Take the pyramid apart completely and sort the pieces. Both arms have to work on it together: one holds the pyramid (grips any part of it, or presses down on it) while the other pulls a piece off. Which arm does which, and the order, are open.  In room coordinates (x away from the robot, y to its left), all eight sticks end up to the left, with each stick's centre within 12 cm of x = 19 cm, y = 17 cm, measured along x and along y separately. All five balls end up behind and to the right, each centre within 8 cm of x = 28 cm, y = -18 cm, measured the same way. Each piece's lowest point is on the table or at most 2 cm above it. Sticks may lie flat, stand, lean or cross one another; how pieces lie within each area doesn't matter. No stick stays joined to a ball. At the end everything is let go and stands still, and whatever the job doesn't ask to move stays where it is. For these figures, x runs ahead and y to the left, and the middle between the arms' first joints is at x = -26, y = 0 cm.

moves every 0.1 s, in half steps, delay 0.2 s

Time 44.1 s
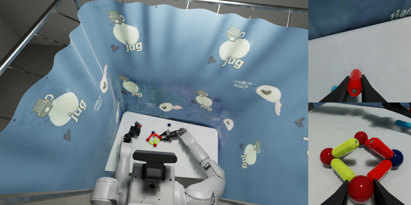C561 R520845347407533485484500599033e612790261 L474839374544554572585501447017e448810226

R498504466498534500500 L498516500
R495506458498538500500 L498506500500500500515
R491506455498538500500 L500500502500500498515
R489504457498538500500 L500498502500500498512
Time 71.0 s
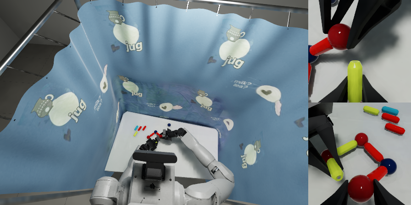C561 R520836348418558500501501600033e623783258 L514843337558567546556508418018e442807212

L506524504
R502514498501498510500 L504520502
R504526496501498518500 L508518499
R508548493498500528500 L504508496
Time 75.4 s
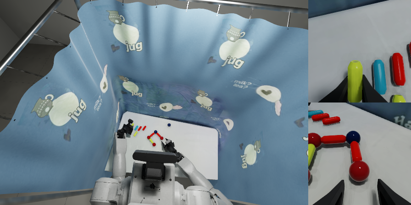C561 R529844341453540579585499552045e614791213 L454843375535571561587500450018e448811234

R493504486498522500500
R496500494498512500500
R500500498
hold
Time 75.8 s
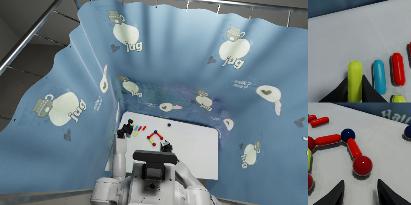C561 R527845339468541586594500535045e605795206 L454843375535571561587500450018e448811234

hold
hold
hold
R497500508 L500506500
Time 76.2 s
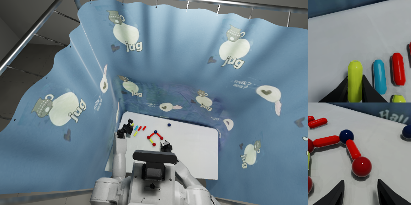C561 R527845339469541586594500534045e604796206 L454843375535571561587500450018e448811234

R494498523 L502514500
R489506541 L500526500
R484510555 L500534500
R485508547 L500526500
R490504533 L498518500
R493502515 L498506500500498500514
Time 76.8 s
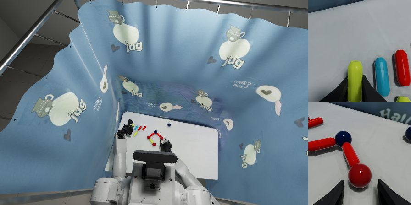C561 R526847346469541586594499534045e601798210 L454848375536571561586500449018e448811234

R496502504 L498502502502500502514e490500497
L500500500502500500512e490500497
hold
hold
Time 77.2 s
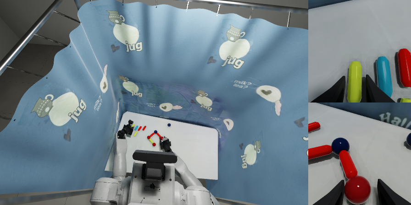C561 R525847349469540586594499534045e599800213 L454849376536570561587500450029e448811234

hold
hold
R500500500500502500482
R500500500500500500482
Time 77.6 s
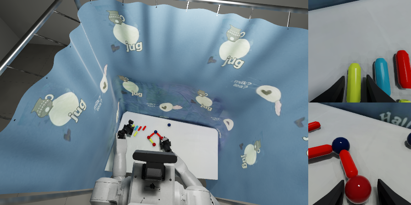C561 R525847349469541586594499534045e599800213 L454848376536570561586500450030e448811234

R498500500500500500490
R502500502500500500494
R502500500500500500494
R502500500500500500494
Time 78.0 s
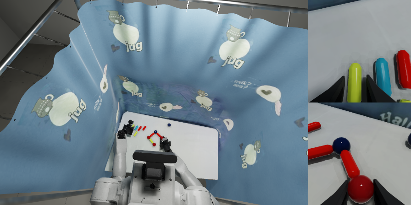C561 R525847349469541586594500534033e599800213 L454848376536570562586500450030e448811234

R500500500500500500504 L498496498
L498490498
R500494500496500498500 L501474492
R498488500490500497500 L503456486498502500500
R498476504477492492500 L523454486500510500507
R499462508471484488500 L539466489502514502507
R503454520475474488500 L559476488500520500500
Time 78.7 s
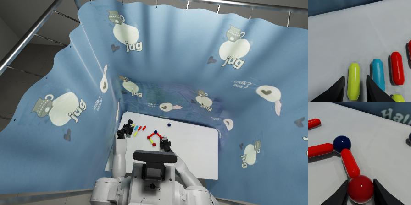C561 R524847348470547583594500535033e600800214 L455842375537570561586500449031e447811233

R516454531483470489500 L567480485500522498500
R522468535491466493500 L571486487500524498500
R524480532498464494500 L568488491502522500500
R520488527502476496500 L546492495502516500500
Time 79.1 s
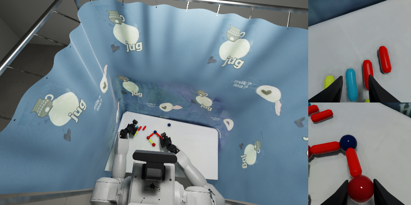C561 R524841349459563566586501552033e607797224 L467838371546570555578499437036e444811233

R520494525502476496500 L550492497502516500500
R514494525502470498500 L562496494502520500500e509502517
R509498519502474498500 L550498497502518500500e513502515
R522492533504478498500 L554498496500518498500
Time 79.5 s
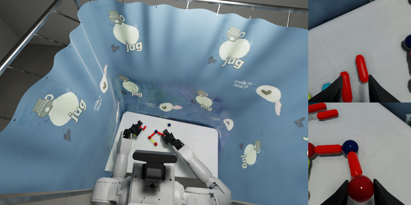C561 R526840352447565555573502568033e617792234 L478837369552569550569500428036e442811234

R516492533504470500500 L568498493500520498500
R514492527502476498500 L556496496500516498500
R514492533504476498500 L554494496502518498500
R508492532504470500500 L556498496502520498500
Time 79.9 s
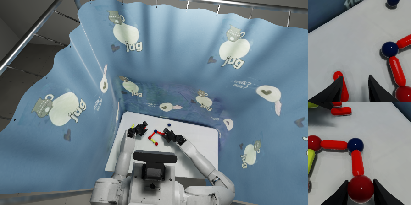C561 R527840356437565543558502582033e622787244 L491837367559568542558499419036e443811237

R510496527502476498500 L550500497500516500500
R510490533504478498500 L554498496500516500500
R504490530504474500500 L550496497500516500500
R504492530502476500500 L550498498500516498500
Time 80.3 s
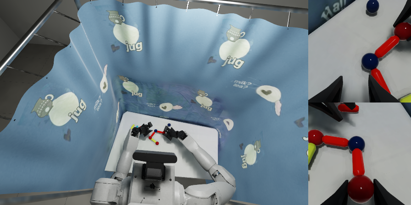C561 R528840359430565531542502591033e624783253 L501837365565568535548499412036e443811241

R504490524502488500500 L532496500502510498500
R500492522502486500500 L524498500500508500500
R495494516502480500500 L524498498500508500500
R495496520502480500500 L528496500500508498500
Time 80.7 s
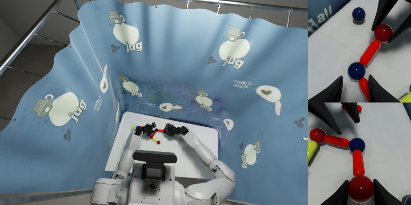C561 R530840363427565521529501596033e624781260 L509837365568567529540499408036e444811244

R496490522504484502500 L524496500500508498500
R495492516502490502500 L516498501
R495494516502488500500 L510498501
R493496517502482500500 L510496499500504500500
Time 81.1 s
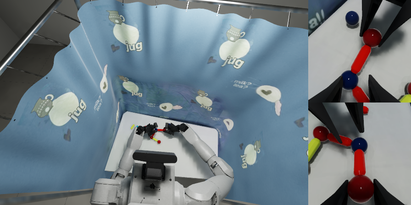C561 R530840365425565512517501598033e622780266 L513837364569567526536499407036e445811246

R493494519502478500500 L512498499
R493490519502486502500 L510496501
R493492517502492502500 L504496502
R495496510502492500500
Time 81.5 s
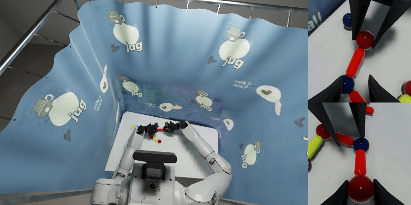C561 R529840367424565503505501600033e620780271 L514837364570567524534499406036e445811247

R496496506
R496494506
R496496502
R496496502
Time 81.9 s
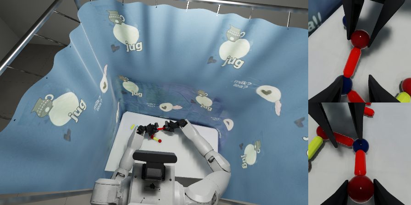C561 R529839369424565501502501600033e619780274 L514837364570567524534499406036e445811247

R496496502
R498498502
hold
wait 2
L500500504504508500500
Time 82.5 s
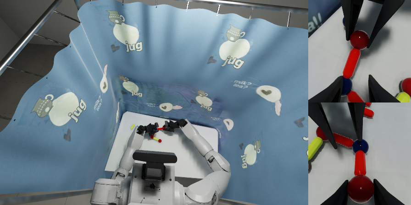C561 R528839369424565501501500600033e619780274 L515837364570567524534499406036e445811248

L500500506508516501500
L499500512514526505500
L491502517519532507500
L499514520516530505500
L512522521514526505500
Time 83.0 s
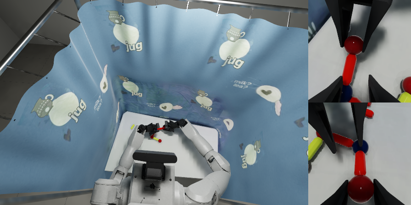C561 R528839369424565501501500600033e619780274 L517837364572566519520506402036e442811252

L527532516506516504500
L541536509502506500500
L530526506
L518514499
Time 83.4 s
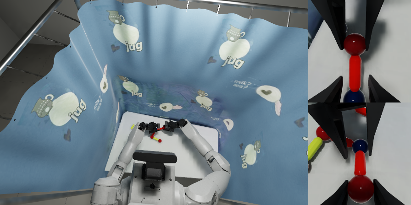C561 R528839369424565501501500600033e619780274 L519841368573567513505514401036e439809260

L506506498
hold
L498502500500500502473
L498502500500500502473
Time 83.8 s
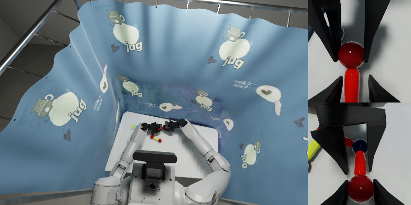C561 R528839369424565501501500600033e619780274 L524844368574566513505513401036e443809260

L498500500500500500485
L498502500500500500492
L498502498500500500492
L498502498500500500492
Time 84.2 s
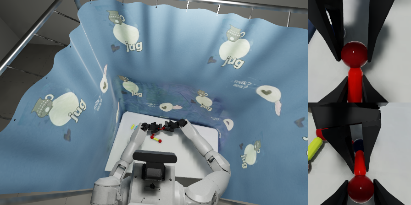C561 R528839369424565500501501600033e619779274 L523844368573567513505514401018e443809260

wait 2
R504498500
R510496499
R526492498
R542488497
R552488500498508500500 L500500502
R557490506498516498500 L496504504
R553496510500528498500 L494520504
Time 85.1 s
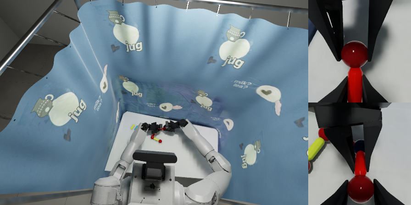C561 R530837368423563500500500600033e620779273 L525843368575565513504515401018e443809260

R538502505500532500500 L508524497
R524510492496534502500 L516524497
R521516490494536502500 L516528495
R522512494496538502500 L520512497
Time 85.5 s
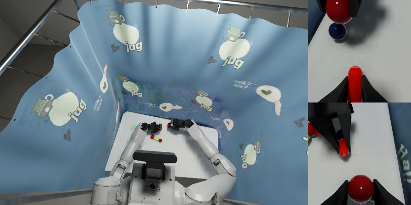C561 R541834374425564518521497598033e626777267 L523846369573567514505515401018e443809261

R522510496496538502500 L520508495
R528508500498540502500 L516502495
R524512498498540502500 L512494493
R520520493496538502500 L510470493
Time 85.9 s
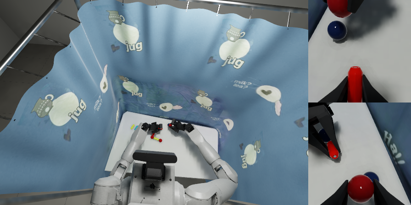C561 R545835376432563538548498588033e627779258 L524847370573566515505516401018e444809261

R518524493496536502500 L508446493
R516522497498538504500 L497440492500496498490
R512520497498538504500 L487448493500488498490
R510522495496536504500 L469474484496476498490
